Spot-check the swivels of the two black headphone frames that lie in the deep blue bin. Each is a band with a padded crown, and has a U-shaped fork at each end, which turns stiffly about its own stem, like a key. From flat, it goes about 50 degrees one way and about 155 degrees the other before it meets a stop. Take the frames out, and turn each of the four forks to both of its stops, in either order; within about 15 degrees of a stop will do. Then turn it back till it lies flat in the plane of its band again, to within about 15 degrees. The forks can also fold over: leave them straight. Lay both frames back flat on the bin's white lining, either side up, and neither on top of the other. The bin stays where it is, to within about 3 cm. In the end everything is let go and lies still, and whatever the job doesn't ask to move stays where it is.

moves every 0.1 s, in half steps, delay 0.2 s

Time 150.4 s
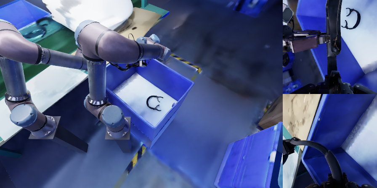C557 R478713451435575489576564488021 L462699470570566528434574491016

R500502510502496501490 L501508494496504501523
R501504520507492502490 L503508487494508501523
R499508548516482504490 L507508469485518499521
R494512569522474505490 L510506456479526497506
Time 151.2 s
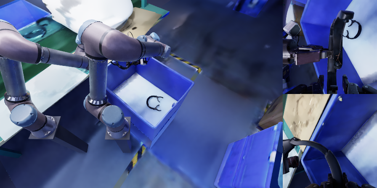C557 R478714458435575489576565501020 L463699465573567516435575487039

R476502596531464507490 L503498435470536495500
R478500579524470506490 L501498446474530496500
R482500554517480504490 L500498465483520496500
R488500534511488503490 L499500478489512499500
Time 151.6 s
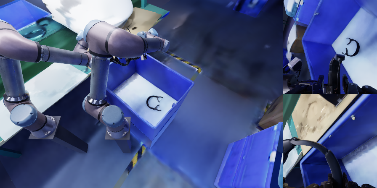C557 R476715471435575489572566522020 L464699457575565494435574487039

R492502518505494503490 L500504490494506499500
R496502509 L499504496
R497502503 L500506498
L500506500
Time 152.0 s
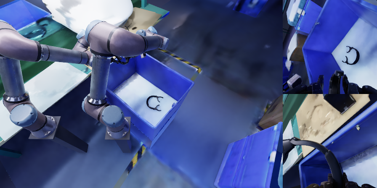C557 R474715477434575490569565530020 L464698453576564485435575487039

L500506500
L498504500
hold
hold
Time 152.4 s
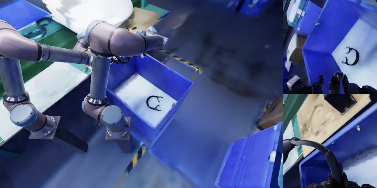C557 R474715477434574489569566531020 L464698453575564485434574487039

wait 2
L498504500505504503500
L496510499512508505500
L496510499512508505460
L498506499509506504460
L500502498511510501460
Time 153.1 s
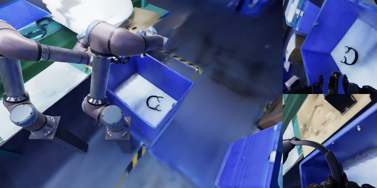C557 R474715477434574489569566531020 L464699453574565485433574489039

L500500498514512499490
L501498498545540491469
L501498498575568486483
L501496498602592479483
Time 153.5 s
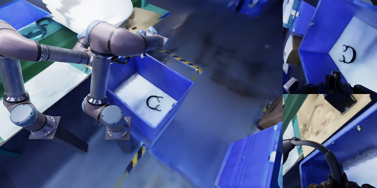C557 R474715477434574489569566530021 L463700453573566485432573493017

L501496498618608477483
L501496498598588480490
L501496498573566486490
L501496498545540491490
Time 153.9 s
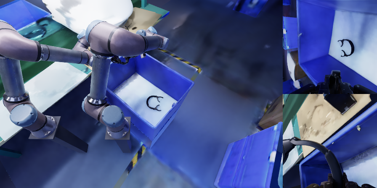C557 R474715477434574489569566530020 L463700453573567485444571543016

L501496498525522494490
L501496498480482503490
L501496498441446511490
L501496498405416517490
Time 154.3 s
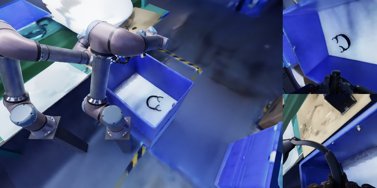C557 R474715477434574489569566530020 L463700453573567485459560568016

L501496498384396523490
L501498498372384525490
L501498498367380527490
L501498498363376528490
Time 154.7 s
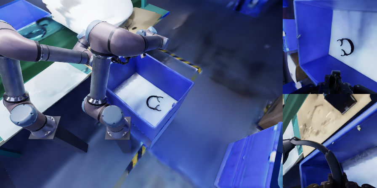C557 R474715477434574489569566530020 L463700453573567485440573532016

L501498498359372529490
L501498498356370527490
L501498498352366528490
L501498498349364529490
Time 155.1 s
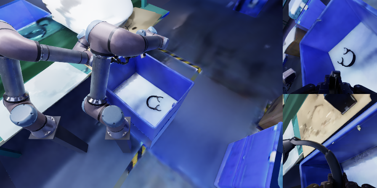C557 R474715477434574489569566530020 L463700453573567485432568472016

L501498498345360530490
L501498498341356531490
L501498498337354532490
L501498498333350533490
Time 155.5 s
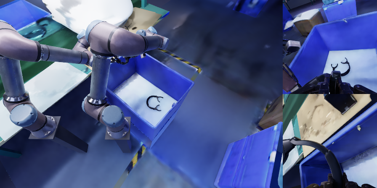C557 R474715477434574489569566530020 L463700453573567486458527413016

L501500498329346534490
L501500498327344534490
L501500498323340534490
L501500498349362529490
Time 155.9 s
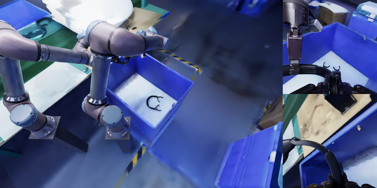C557 R474715477434574489569566530020 L463700453573567485502476403016

L503500497372386525490
L503500497401412518490
L503500495431438513490
L503498495494494499490
